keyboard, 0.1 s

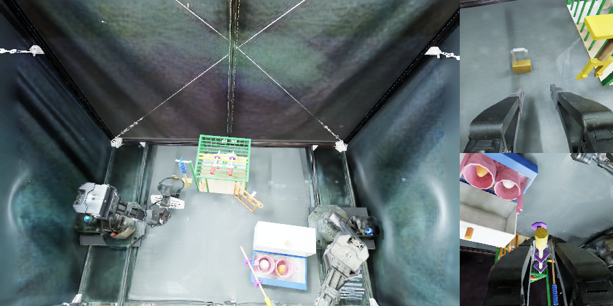R 146 945 -78, -18 91 37, -89 0 -45, 13. L -238 1190 386, 17 53 83, 98 -2 -19, 30. Camera 1234, 2 90 44, 100 -2 0

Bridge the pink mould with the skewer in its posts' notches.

R> x13 L> a1 f2 w2 q1
